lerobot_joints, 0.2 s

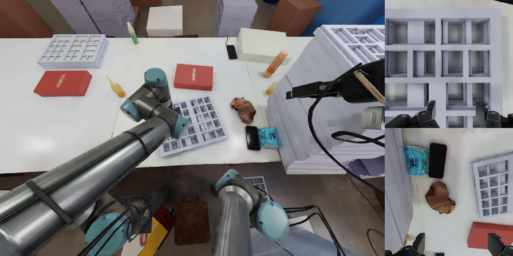R joints 44 -126 110 -95 -71 -42, 374 -352 1159, 48 -3 -88, 2 100 -2, 87. L joints 55 -80 115 -121 -92 -48, 466 106 831, -6 1 -100, -23 97 2, 60. Camera 167 7 1436, 38 -5 -92, -6 -100 3
{"right_j1.pos": 44.0, "right_j2.pos": -126.3, "right_j3.pos": 109.7, "right_j4.pos": -95.1, "right_j5.pos": -71.0, "right_j6.pos": -41.6, "right_grip.pos": 100, "left_j1.pos": 55.2, "left_j2.pos": -80.5, "left_j3.pos": 114.5, "left_j4.pos": -121.2, "left_j5.pos": -91.6, "left_j6.pos": -48.1, "left_grip.pos": 69}

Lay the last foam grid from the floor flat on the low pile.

{"right_j1.pos": 44.0, "right_j2.pos": -126.3, "right_j3.pos": 109.7, "right_j4.pos": -95.1, "right_j5.pos": -71.0, "right_j6.pos": -41.6, "right_grip.pos": 100, "left_j1.pos": 56.7, "left_j2.pos": -82.6, "left_j3.pos": 114.3, "left_j4.pos": -119.0, "left_j5.pos": -91.6, "left_j6.pos": -46.6, "left_grip.pos": 68}
